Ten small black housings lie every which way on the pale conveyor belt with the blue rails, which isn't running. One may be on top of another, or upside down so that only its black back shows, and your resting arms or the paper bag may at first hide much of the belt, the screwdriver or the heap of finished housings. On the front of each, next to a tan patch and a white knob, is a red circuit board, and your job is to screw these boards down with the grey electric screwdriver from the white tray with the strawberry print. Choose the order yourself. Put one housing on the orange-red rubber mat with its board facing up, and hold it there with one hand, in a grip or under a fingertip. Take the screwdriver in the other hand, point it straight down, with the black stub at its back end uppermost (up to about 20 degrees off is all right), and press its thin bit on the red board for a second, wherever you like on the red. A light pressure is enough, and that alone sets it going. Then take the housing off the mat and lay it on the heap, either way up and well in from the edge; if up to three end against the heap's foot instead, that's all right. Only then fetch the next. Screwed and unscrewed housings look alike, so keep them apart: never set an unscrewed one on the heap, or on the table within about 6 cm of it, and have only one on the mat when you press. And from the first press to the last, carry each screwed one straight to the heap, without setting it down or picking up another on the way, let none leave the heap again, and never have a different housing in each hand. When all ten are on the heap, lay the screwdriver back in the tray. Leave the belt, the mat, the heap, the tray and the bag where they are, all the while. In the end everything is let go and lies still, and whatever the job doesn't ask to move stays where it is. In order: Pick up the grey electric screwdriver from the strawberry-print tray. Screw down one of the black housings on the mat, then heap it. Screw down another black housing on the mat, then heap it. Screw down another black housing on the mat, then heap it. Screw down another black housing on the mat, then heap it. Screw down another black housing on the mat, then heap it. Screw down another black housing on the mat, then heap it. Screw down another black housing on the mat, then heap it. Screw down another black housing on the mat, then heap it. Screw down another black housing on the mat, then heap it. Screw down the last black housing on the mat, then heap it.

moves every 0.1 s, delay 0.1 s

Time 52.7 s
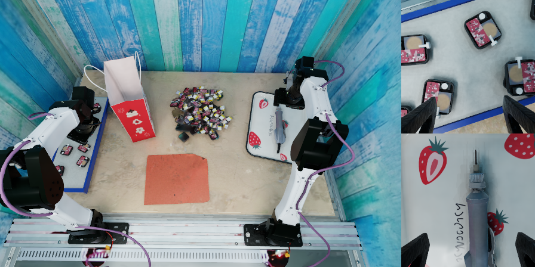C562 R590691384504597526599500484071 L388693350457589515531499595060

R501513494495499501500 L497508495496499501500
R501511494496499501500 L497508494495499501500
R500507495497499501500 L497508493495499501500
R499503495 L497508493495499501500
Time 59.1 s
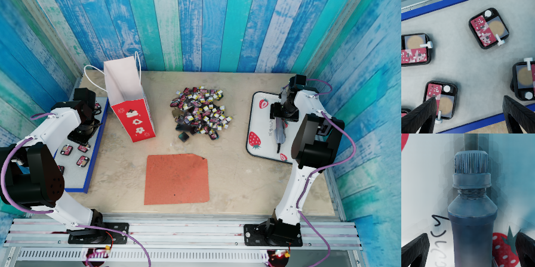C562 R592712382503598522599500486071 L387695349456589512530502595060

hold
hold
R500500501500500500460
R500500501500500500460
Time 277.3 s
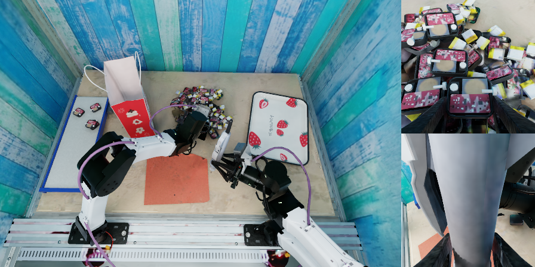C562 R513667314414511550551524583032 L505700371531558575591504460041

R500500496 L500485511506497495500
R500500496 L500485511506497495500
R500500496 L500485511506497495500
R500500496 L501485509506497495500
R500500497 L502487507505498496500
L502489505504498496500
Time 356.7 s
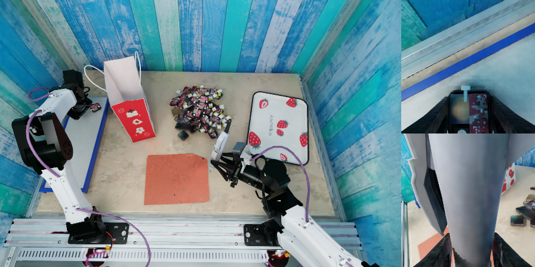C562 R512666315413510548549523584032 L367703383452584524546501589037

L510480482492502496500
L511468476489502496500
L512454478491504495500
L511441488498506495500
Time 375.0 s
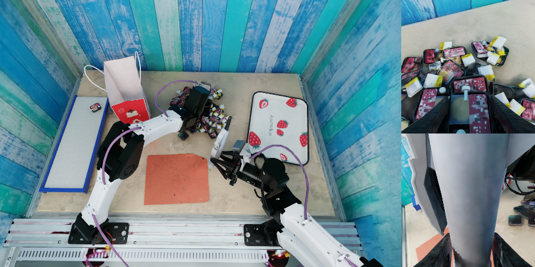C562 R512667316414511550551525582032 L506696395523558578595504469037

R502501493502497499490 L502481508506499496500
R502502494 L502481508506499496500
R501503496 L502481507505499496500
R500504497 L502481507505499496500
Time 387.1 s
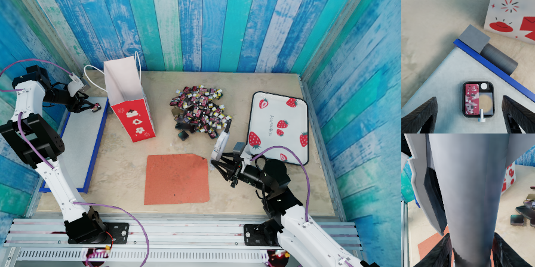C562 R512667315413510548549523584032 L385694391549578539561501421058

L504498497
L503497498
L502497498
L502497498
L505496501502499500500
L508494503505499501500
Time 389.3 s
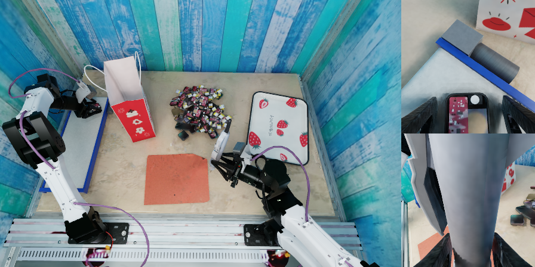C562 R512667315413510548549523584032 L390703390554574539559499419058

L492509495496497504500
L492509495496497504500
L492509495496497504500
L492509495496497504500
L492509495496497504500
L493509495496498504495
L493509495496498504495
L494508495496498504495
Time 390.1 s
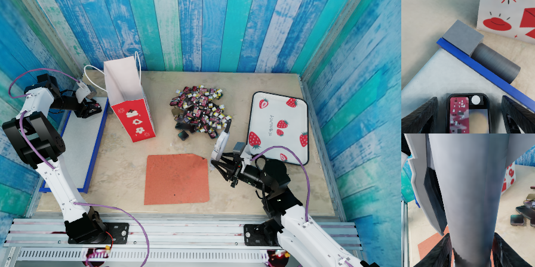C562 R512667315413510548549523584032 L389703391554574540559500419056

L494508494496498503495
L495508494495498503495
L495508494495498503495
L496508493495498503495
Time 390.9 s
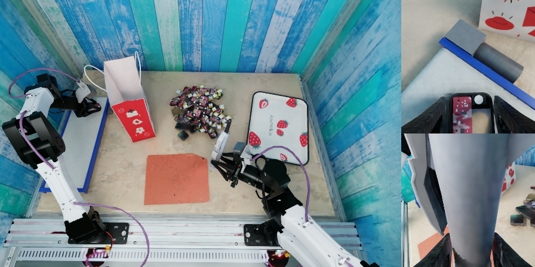C562 R512667315413510548549523584032 L389703391553574540559501420042

L494508493495498503495
L494508493495498503495
L495508493495498503495
L495508493495498503495
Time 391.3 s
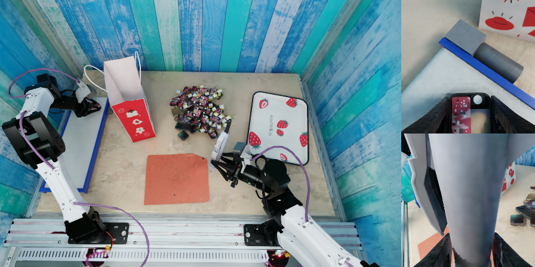C562 R512667315413510548549523584032 L389703391553574541559501420037

L495508493495498503495
L495508493495498503495
L497494488493497502509
L500480484491497501500
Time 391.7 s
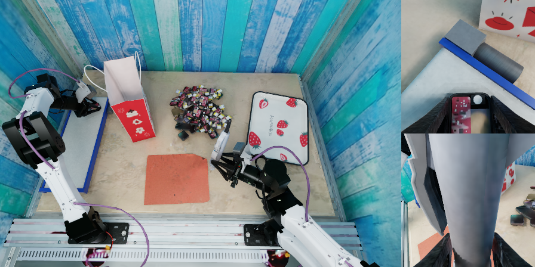C562 R512667315413510548549523584032 L389703391553574541559501420037

L503466479489497500500
L503465480490497500500
L500451486495496502500
L497439492499496504500
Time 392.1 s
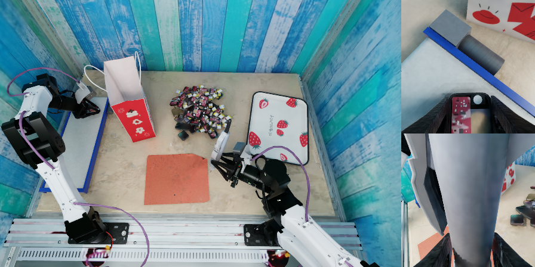C562 R512667315413510548549523584032 L390702386554578532561491421037

L495428495502496506500
L493429485503492509500
L493438471501488512500
L496451459498485512500
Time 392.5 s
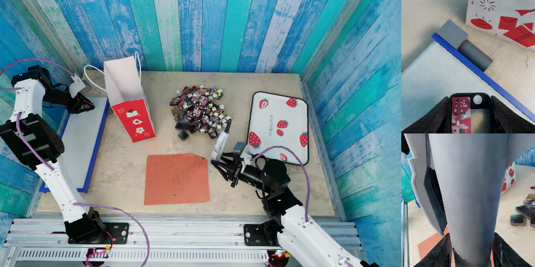C562 R512667315413511548549523584032 L388691383548582531564491424037

L497462459498485511500
L496472465499486511500
L497479468500486509500
L499481469502487509500
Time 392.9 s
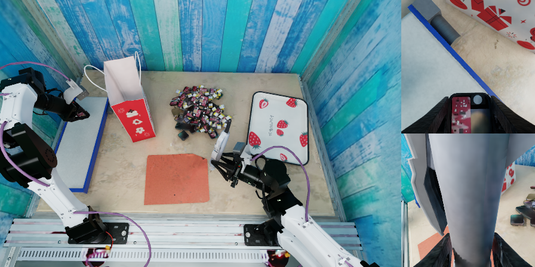C562 R512667315413511548549523584032 L390684366538589527573489433037

L501479468503487509500
L504478470506488508500
L506479471509488507500
L507482473509488506500
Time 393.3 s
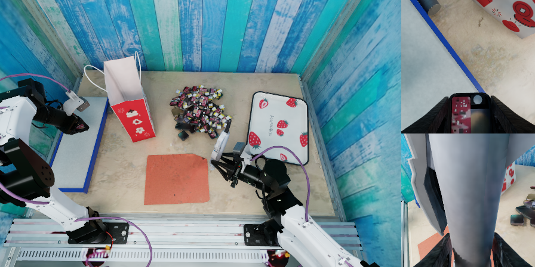C562 R512667315413511548549523584032 L393683352530592525581489442037

L511483477512488505500
L515484480515489503500
L519486482516490502500
L524485487520491500500
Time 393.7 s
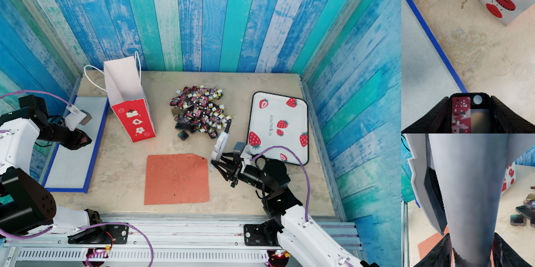C562 R512667315413511548549523584032 L399684338526592530586491450037

L528484493523492498500
L528484497524494497500
L532481504527495495500
L536480509529496493500
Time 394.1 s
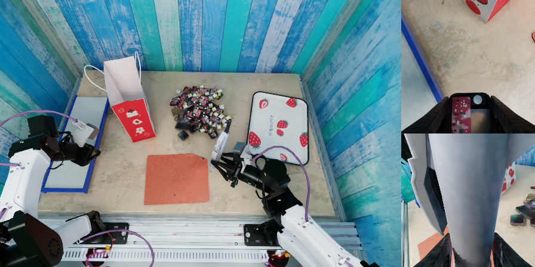C562 R512667315413511548549523584032 L409686328525588541589496455037

L531478513527497493500
L533475519528497493500
L535474525529497492500
L534475524527498493500
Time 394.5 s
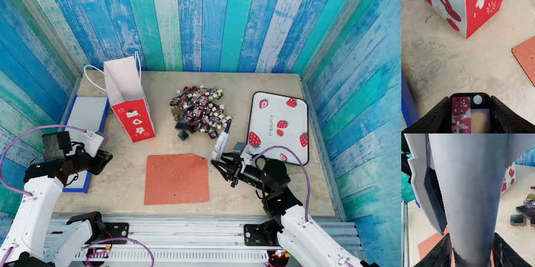C562 R512667315413511548549523584032 L421688326530578555589498455037

L532475527525496493500
L532474530524496493500
L536476530524496492500
L537476529523496492500
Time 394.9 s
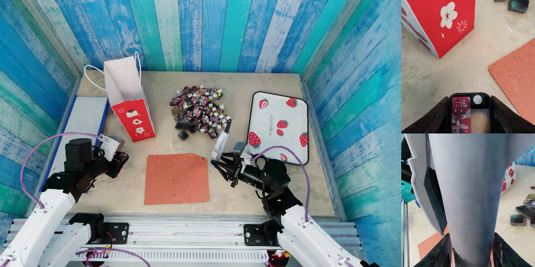C562 R512667315413511548549523584032 L434691327536571561587498451037

L537476530522497491500
L538476530520497491500
L527474529519496491500
L530473525518498491500
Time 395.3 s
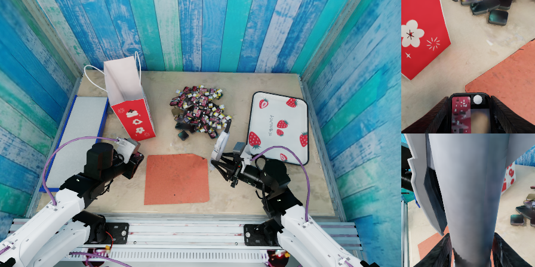C562 R512667315413511548549523584032 L447695328541566563585498447037

L535472522519500490500
L545472520519503489500
L535473518517501490500
L534472517517501489500
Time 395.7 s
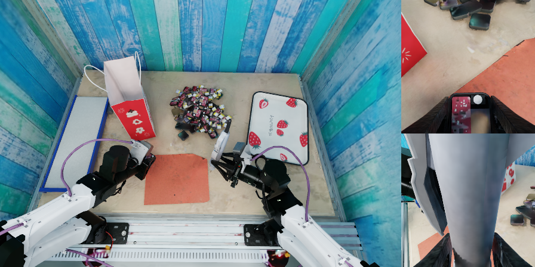C562 R512667315413511548549523584032 L457698329546563563581499442037

L538470516518502488500
L546475512517505487500
L537473512515503488500
R494492509504502502490 L537471512515503487500
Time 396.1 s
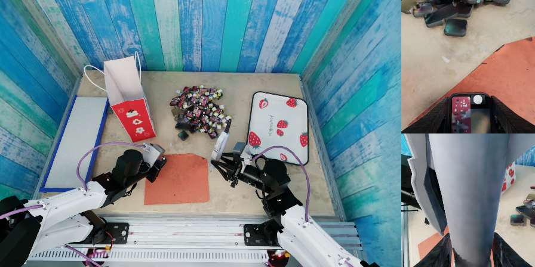C562 R512667315413511548549523584032 L467702327552560561577500436037

R489483517508504505490 L541471511516504486500
R486474525513506508490 L547475508515506486500
R480473531514506509490 L541481508513505487500
R476471536515507511490 L534481510513503487500
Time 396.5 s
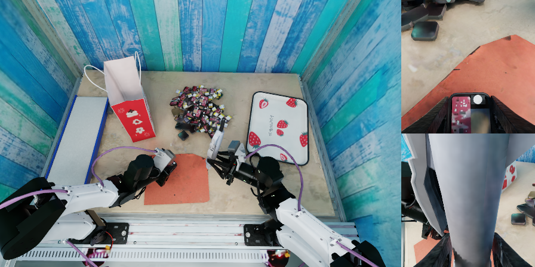C562 R509671318413512548549523584032 L477706324558558557570500429037

R478466533515506511490 L527476512512501487500
R477472530513506510490 L522477513512500487500
R477479527510505509490 L518478514511499487500
R475488526507503507490 L515482513510498488500
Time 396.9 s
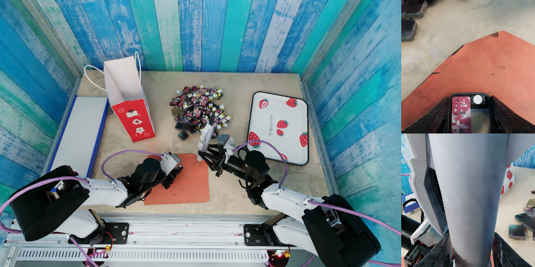C562 R501673326414509549550521584032 L482710324561557556567500426037

R476499523503503505490 L512487511509499490500
R478500519503503504490 L510492509507499492500
R479499516503502504490 L508496507506499494500
R482496514503502504490 L506497506505500495500
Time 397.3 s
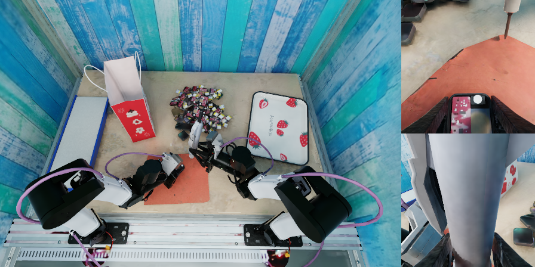C562 R493680331413511548550522584032 L484712325563552558568500426037

R489489513504503504490 L505496505504500496500
R490488509504503504490 L504500503502500497500
R490489507503502504490 L503503503
R489493506503502503490 L502505502
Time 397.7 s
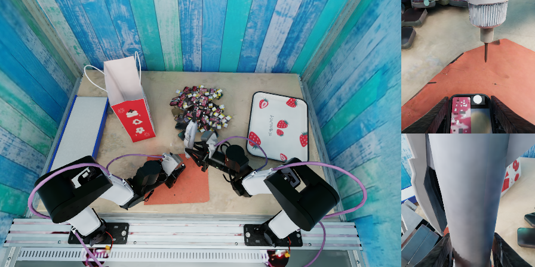C562 R490682332413513548549523584032 L484712326564549559568500426037

R490494506502502503490 L501507501500500500500
R491493506503502503490 L500509500
R491491506503502504490 L500511500
R491491506503502504490 L499513499498500503500
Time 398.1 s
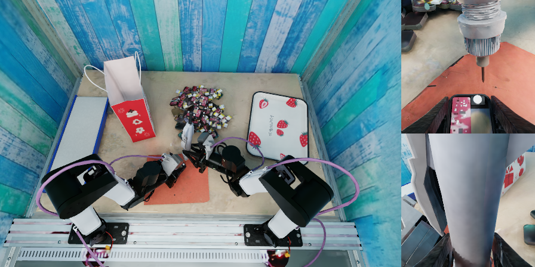C562 R488685331413515546549523584032 L485712326565546560568501426037

R491491506503502504490 L499515499497500503500
R493489507503503504490 L498514499497500504500
R494486508504503504490 L498513498497500504500
R496485508504503505490 L498513498496500504500
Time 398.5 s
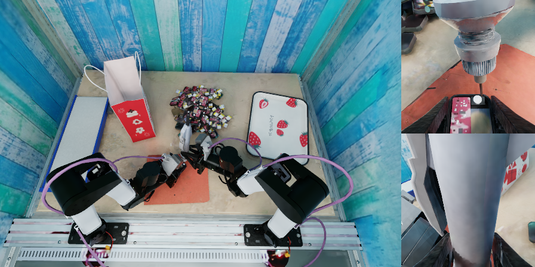C562 R486687331412517545548524584032 L485712327566544561568501426037

R496485508504503505490 L498513498496500504500
R496486508504503505490 L498513498496500504500
R496486507504503504490 L498513498496500504500
R496486507504503504490 L498513498496500504500
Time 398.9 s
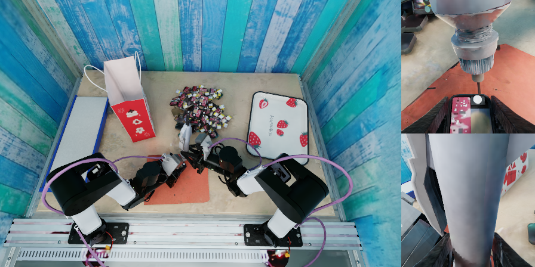C562 R486687331413516546548523584032 L485712327566544561568501426037

R496486507504503504490 L498513498496500504500
R497486507504503504490 L498513498496500504500
R497486507504502504490 L498513498496500504500
R497486507504502504490 L498513498496500504500
R496486507503502504490 L498513498496500504500
R496486507503502504490 L498513498496500504500
R497486507503502504490 L498513498496500504500
R497486507503502504490 L498513498496500504500
R497486506503502504490 L498513498496500504500
R497487506503502504490 L498513498496500504500
R497486506503502504490 L498513498496500504500
R497486506503502504490 L498513498496500504500
R497486507503502504490 L498513498496500504500
R497487506503502504490 L498513498496500504500
R497487506503502504490 L498513498496500504500
R497486507503502504490 L498513498496500504500
R497486506503502504490 L498513498496500504500
R497486506503502504490 L498513498496500504500
R496486508505502506490 L498513498496500504500
R495485509507502508490 L498513498496500504500
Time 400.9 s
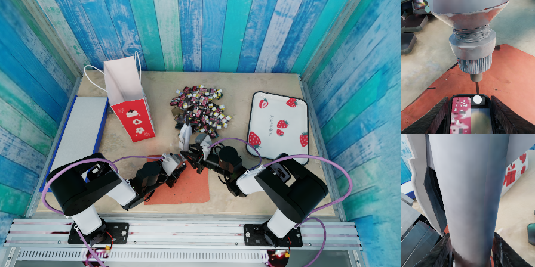C562 R486687331413516546549523584032 L485712327566544561568501426037

R495488509508502508490 L498513498496500504500
R495489508507502507490 L498513498496500504500
R497495506505502505490 L498513498496500504500
R498500504502502503490 L498513498496500504500
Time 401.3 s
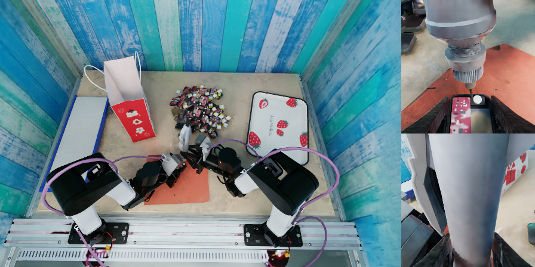C562 R486689332412514546548523585032 L485712327566544561568501426037

R498500504501502503490 L498513498496500504500
R500506502499502500490 L498513498496500504500
R501512501497502498490 L498513498496500504500
R502516500495502497490 L498513498496500504500
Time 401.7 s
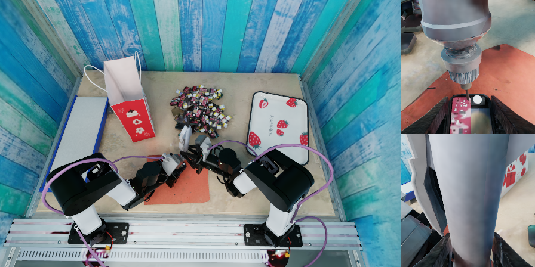C562 R485689332412512547548522585032 L485712327566544561568501426037

R502519499494502496490 L498513498496500504500
R503521498493502495490 L498513498496500504500
R503524498493502495490 L498513498496500504500
R504527497492502494490 L498513498496500504500
R504530497491502493490 L498513498496500504500
R504532496490502493490 L498513498496500504500
R504531496490502493490 L498513498496500504500
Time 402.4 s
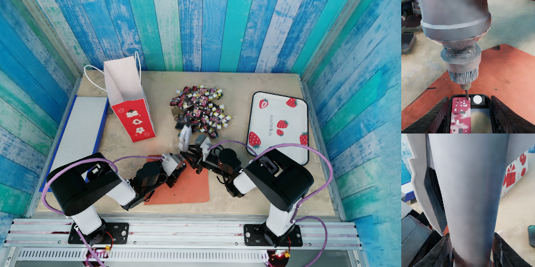C562 R485689332412512547548522585032 L485712327566544561568501426037

R504531496490502493490 L498513498496500504500
R505531496490502492490 L498513498496500504500
R505531496490502492490 L498513498496500504500
R504532496490502492490 L498513498496500504500
R504531496490502492490 L498513498496500504500
R505531496490502492490 L498513498496500504500
R504531496490502492490 L498513498496500504500
R504531496490502492490 L498513498496500504500
R505531496490502492490 L498513498496500504500
R505531496490502492490 L498513498496500504500
R504532496490502492490 L498513498496500504500
R504531496490502492490 L498513498496500504500
R505531496490502492490 L498513498496500504500
R505531496490502492490 L498513498496500504500
R505531496490502492490 L498513498496500504500
R504532496490502492490 L498513498496500504500
R504532496490502492490 L498513498496500504500
R503516500495503497490 L498513498496500504500
R501501504498504501490 L498513498496500504500
R499488507502504504490 L498513498496500504500
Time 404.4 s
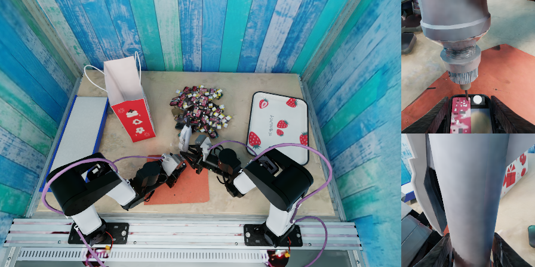C562 R485689332412512547548522585032 L485712327566544561568501426037

R499474510506505507490 L498513498496500504500
R500459513510505510490 L498513498496500504500
R500449515513505513490 L498513498496500504500
R505442514513505512490 L498513498496500504500
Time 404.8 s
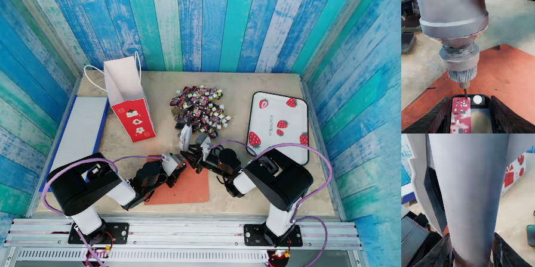C562 R485689333413511548549523584032 L485712327566544561568501426037

R511437513512505512490 L498513498496500504500
R523444501507504508490 L495506497492499508500
R533460491500502502490 L491500496488498513500
R527480488497501500490 L491501495488498512500
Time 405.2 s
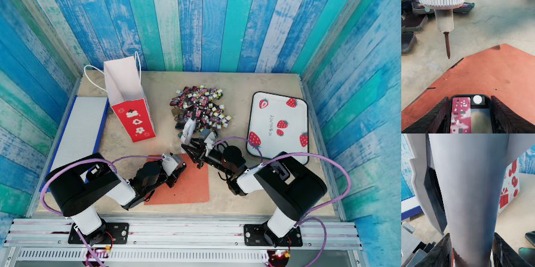C562 R489677334414503551551520584032 L485712327565547560568501426037

R524495480492498497490 L491489499491497509500
R524504475489496495490 L495474507495496505500
R532505468487496494490 L496461511497495502500
R536494475491499496490 L502450523501492499500
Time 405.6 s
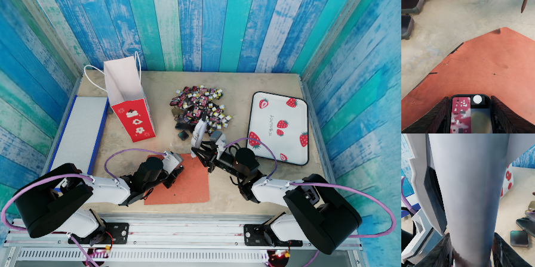C562 R498675329415510552552523582032 L482711324558561554567501426037

R536491482492501497490 L507445535504489497500
R536494486492503496490 L508444541505487496500
R536498494491506495490 L508445545506485495500
R535499500491507494490 L508446547507484494500
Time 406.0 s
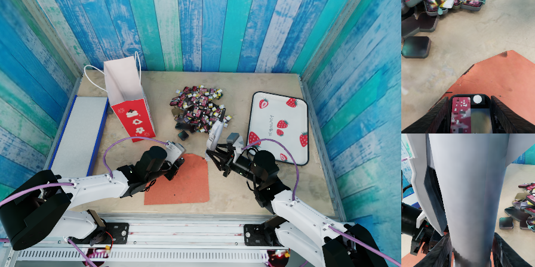C562 R511669325418514556557526578032 L484702330553564556572501431037

R534498507492509493490 L509445549507483494500
R522494506495505495490 L507457539507487495500
R517487509498504495490 L506462540506486496500
R516485511498504494490 L506464543506486496500
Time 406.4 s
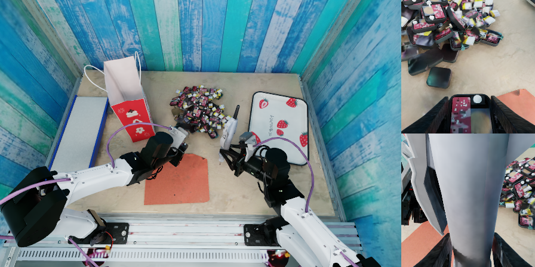C562 R522673327426526562568531567032 L486692340547562563579502439037

R521484516498505493490 L510457552507484495500
R515484512500503495490 L508458543508487494500
R513490512497502493490 L507460543507487494500
R512495512494502492490 L507464546507487495500
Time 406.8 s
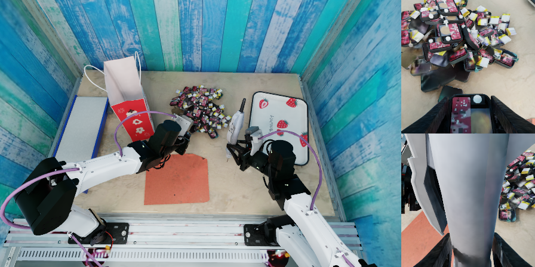C562 R528673331433535565574531560032 L489688350540562567584504447037

R516495517493503490490 L510463554507485495500
R519494519493503489490 L511463557508485494500
R521495520492503487490 L511464556508485494500
R521496518492502487490 L509466554508486494500
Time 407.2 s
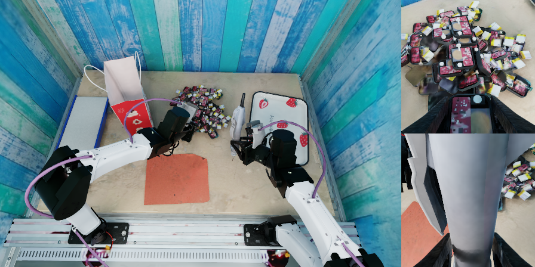C562 R532675335439548562579531554032 L493684362533562571589505455037

R524497519489502485490 L509469555508487494500
R528499519486501483490 L510472555508487494500
R521497513490500487490 L506473542508489494500
R525499511488499486490 L505475534509491494500
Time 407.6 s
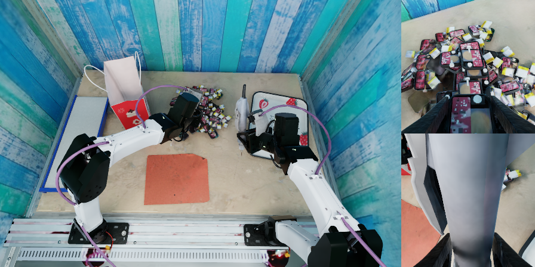C562 R539675343448564557584526547032 L498683376527561575593505463037

R529501509485498485490 L504475529509493493500
R537501515482498483490 L506473530511493491500
R543500514482498483490 L506474529512494491500
R532501503485498487490 L504471525512494491500
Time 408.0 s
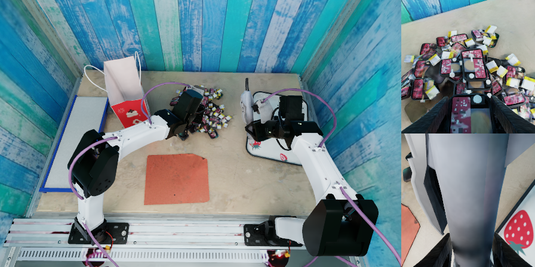C562 R549676350459579547588520543032 L499685379524561575594505466037

R532502497484498488490 L504471524512495490500
R534502495483498488490 L504473523512495490500
R534500498484498489490 L503474522512495491500
R539501499484499488490 L502481520510495492500
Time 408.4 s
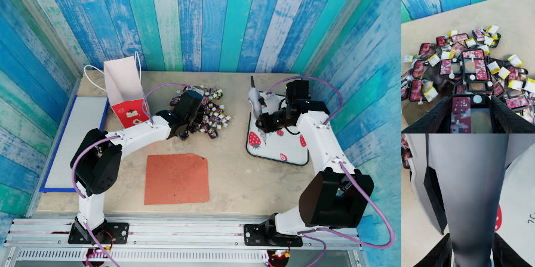C562 R558677354469588536590515541032 L499686380524560576594505466037

R540503495483499488490 L501485518509495493500
R540503495483499488490 L500488517509495493500
R542506494483500488490 L499489516509495493500
R543508492482501488490 L499489516509495494500
